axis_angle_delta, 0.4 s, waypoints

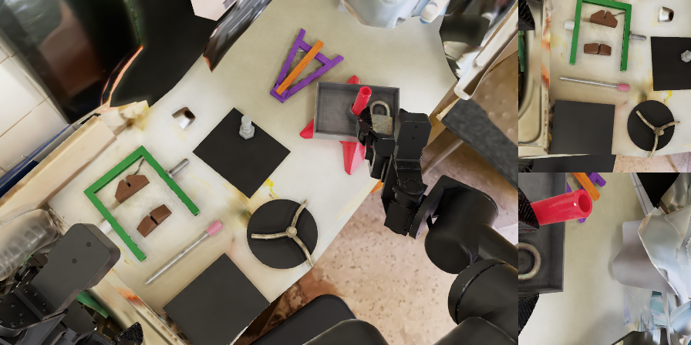R 358 -435 93, 69 -53 -50, -61 -79 -1, 57. L 309 133 337, 12 -31 -94, -97 -23 -5, 105. Camera 146 6 1040, 25 -18 -95, -57 -82 0

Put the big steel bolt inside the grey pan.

right position: -0.2 0.0 2.6; rotation: 0.33 0.89 0.31 0.5; gripper: 6.0
left rotation: 0.98 0.17 -0.13 0.1
